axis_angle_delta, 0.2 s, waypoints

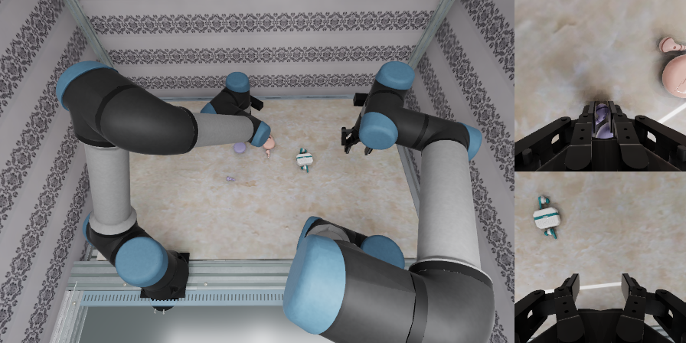R 327 -301 228, 0 0 -100, -11 -99 0, 50. L 533 68 28, 1 0 -100, -61 -79 0, 15. Camera -155 -2 951, 49 1 -87, 0 -100 -2

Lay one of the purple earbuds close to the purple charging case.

right position: 0.0 0.0 0.0; gripper: 5.0
left position: -0.4 -0.1 -0.4; rotation: 0.37 0.82 -0.43 0.3; gripper: 0.3
